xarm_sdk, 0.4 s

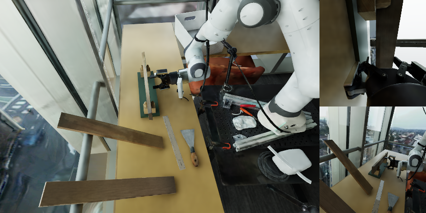R 641 -230 86, 98 14 -16, 16 1 99, 88. Camera 569 499 827, 2 -60 -80, -100 -3 0
arm.set_servo_cartesian([640.7, -229.6, 86.0, 98.9, -0.5, 98.0])
arm.set_gripper_position(846)

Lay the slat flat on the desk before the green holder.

arm.set_servo_cartesian([633.3, -225.9, 97.8, 98.8, -0.5, 98.5])
